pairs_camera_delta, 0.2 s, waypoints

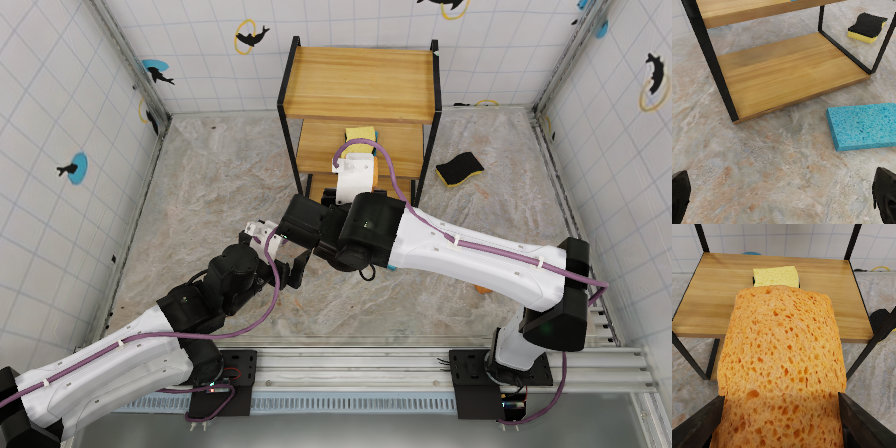R 39 -57 661, 13 -51 85, 99 4 -13, 55. L -98 39 760, 47 -47 75, 87 42 -27, 96. Camera 845, -4 -49 -87

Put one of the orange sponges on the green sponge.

R: position x=-7 y=-7 z=-7 rotation rx=+1.0 ry=-2.2 rz=+1.1 grip=-41 | L: position x=+0 y=+0 z=+0 rotation rx=-0.1 ry=-0.1 rz=+0.1
